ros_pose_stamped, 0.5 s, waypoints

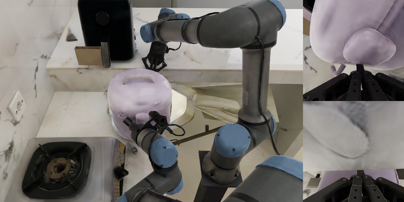R 299 -701 -14, 24 59 -77, -96 26 -10, 0. L 378 -405 -8, 43 -75 -50, -61 16 -78, 0. Camera 279 197 761, 1 -69 -73, -100 -2 0
right_pose: {position: {x: 0.2994, y: -0.7011, z: -0.0143}, orientation: {x: -0.584, y: 0.738, z: 0.164, w: 0.295}}
right_gripper: {position: 0.0000}
left_pose: {position: {x: 0.3781, y: -0.4045, z: -0.0076}, orientation: {x: -0.409, y: 0.762, z: -0.501, w: 0.014}}
left_gripper: {position: 0.0004}

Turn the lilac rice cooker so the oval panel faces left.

right_pose: {position: {x: 0.2994, y: -0.7013, z: -0.0143}, orientation: {x: -0.584, y: 0.738, z: 0.164, w: 0.295}}
right_gripper: {position: 0.0004}
left_pose: {position: {x: 0.3791, y: -0.4058, z: -0.0076}, orientation: {x: -0.410, y: 0.762, z: -0.501, w: 0.015}}
left_gripper: {position: 0.0000}
